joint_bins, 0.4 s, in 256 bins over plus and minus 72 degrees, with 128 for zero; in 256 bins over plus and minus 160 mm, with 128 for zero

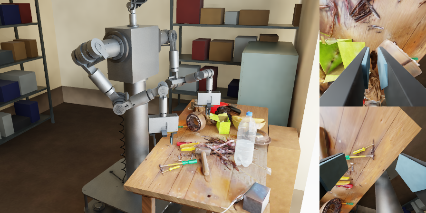R joints 115 -115 63 81 -10 -115 -99, 327 -207 184, 0 0 -100, -76 -65 0, 82. L joints -96 -93 109 -106 1 113 41, 350 378 156, 0 0 -100, -87 -50 0, 11. Torso joints 130. Base. Camera 996 -1389 879, -47 81 -34, 86 50 0

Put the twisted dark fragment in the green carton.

128 128 128 128 128 128 128 255 104 130 100 168 127 111 98 23 128 128 128 128
